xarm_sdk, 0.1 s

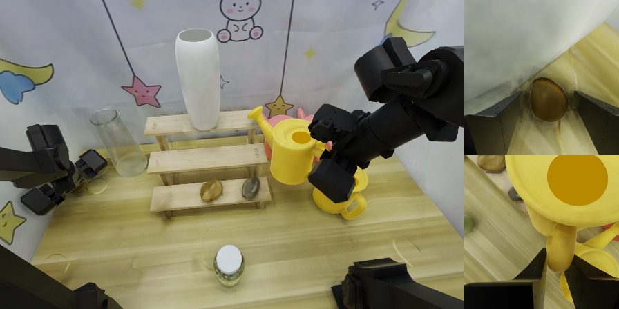R 212 -191 191, 26 23 -94, 71 -70 2, 12. L 355 427 20, 38 43 -82, 76 -65 1, 59. Camera -12 13 532, 63 -7 -77, -12 -99 -1
right.set_servo_cartesian([212.4, -191.0, 191.5, 178.6, -20.2, 46.0])
right.set_gripper_position(117)
left.set_servo_cartesian([354.7, 426.6, 19.7, 179.3, -35.4, 49.9])
left.set_gripper_position(583)

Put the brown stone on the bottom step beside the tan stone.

right.set_servo_cartesian([240.3, -180.6, 214.1, 178.1, -19.8, 63.2])
right.set_gripper_position(4)
left.set_servo_cartesian([355.0, 426.3, 19.8, 179.3, -35.4, 49.8])
left.set_gripper_position(154)
